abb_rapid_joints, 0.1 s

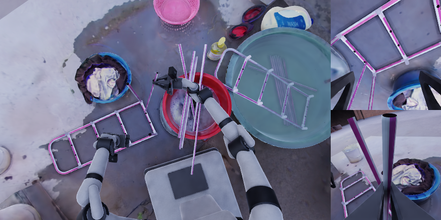R joints -37 10 -31 -49 41 0 -53, 633 15 423, 38 92 -11, 87 -40 -29, 8. L joints 58 152 50 -100 -60 -41 2, 429 291 274, 9 -4 -99, 39 92 0, 89. Camera 385 43 1384, 10 -4 -99, -30 -95 0
T_ROB_R: MoveAbsJ [-37.3,9.8,-30.7,-49.0,40.5,-0.5,-52.9], vmax, fine, tool0;
T_ROB_R: g_MoveTo 7.8;
T_ROB_L: MoveAbsJ [58.4,152.3,49.6,-99.9,-60.5,-40.8,2.1], vmax, fine, tool0;
T_ROB_L: g_MoveTo 89.4;

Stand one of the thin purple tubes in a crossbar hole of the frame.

T_ROB_R: MoveAbsJ [-36.6,11.8,-32.3,-52.0,42.6,0.5,-51.4], vmax, fine, tool0;
T_ROB_R: g_MoveTo 0.0;
